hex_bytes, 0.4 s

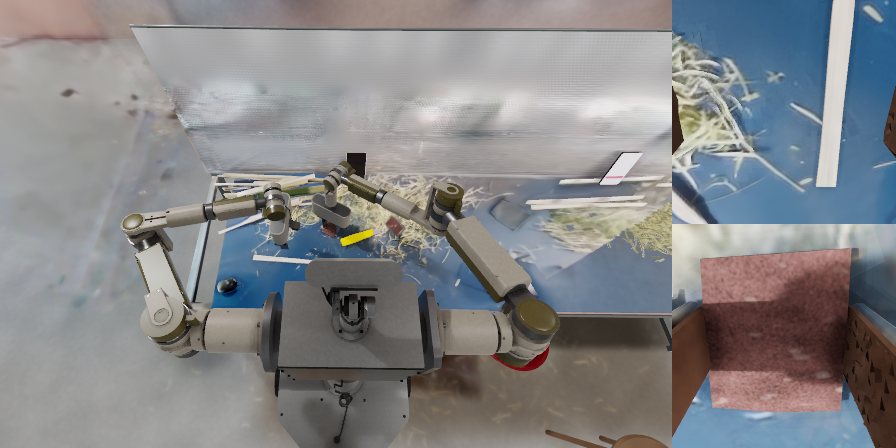R -19 1234 649, 0 100 -1, 87 0 -50, 50. L -178 1123 557, 1 100 1, -9 1 -100, 83. Camera 1248, 0 88 47, 100 0 0

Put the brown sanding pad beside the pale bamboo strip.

7F47FB802800800800385800800800800800800017
